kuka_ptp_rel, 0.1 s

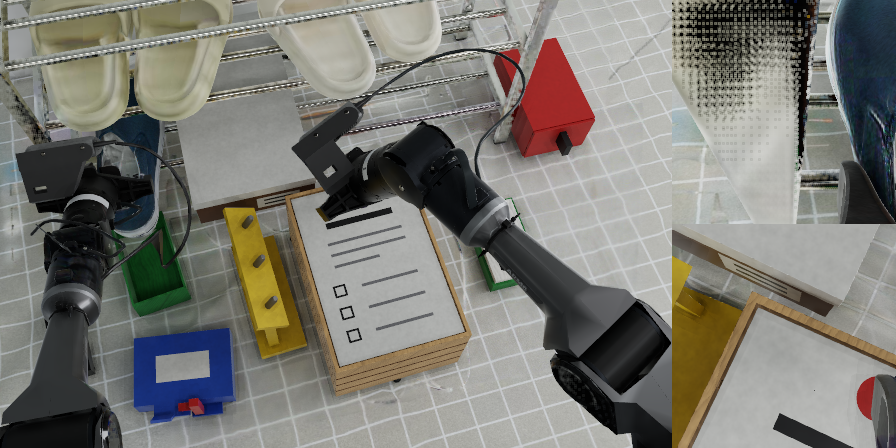R joints 29 120 -115 0 61 0, 466 -38 174, 43 21 -88, 48 -88 3, 0. L joints -3 118 -87 1 8 -1, 583 281 131, 82 0 -57, -2 -100 -2, 17. Camera 19 79 997, 43 -10 -90, -22 -98 0

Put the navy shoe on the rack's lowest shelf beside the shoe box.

L: PTP_REL {A1 -0.02, A2 -0.04, A3 0.09, A4 0.93, A5 -0.12, A6 -0.89}
L: GRIP(34.0)
